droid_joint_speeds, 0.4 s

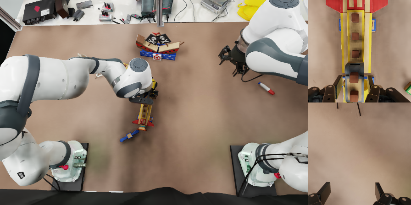R joints 44 -18 -16 -137 -6 120 78, 399 -327 290, 0 0 -100, -74 -67 0, 81. L joints -46 18 -8 -127 4 144 132, 324 81 101, -1 0 -100, 15 99 -1, 50. Camera 10 0 946, 31 4 -95, 1 -100 -4

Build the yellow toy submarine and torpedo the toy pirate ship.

[0.00, 0.00, 0.00, 0.00, 0.00, 0.00, 0.00, 0.08, 0.00, 0.00, 0.00, 0.01, 0.00, -0.01, 0.00, 0.43]
